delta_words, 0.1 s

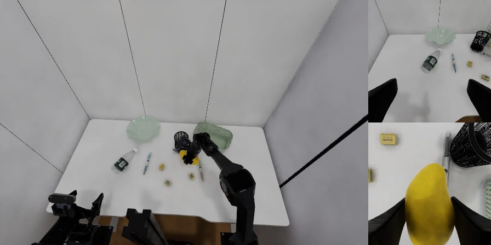R 42 867 461, -23 97 12, 50 1 87, 60. L -354 713 212, 9 48 87, 100 -1 -10, 100. Camera 965, 1 78 63, 100 -2 0

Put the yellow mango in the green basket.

R right 2 up 6 away 1 tipaway 1 close 7 L right 0
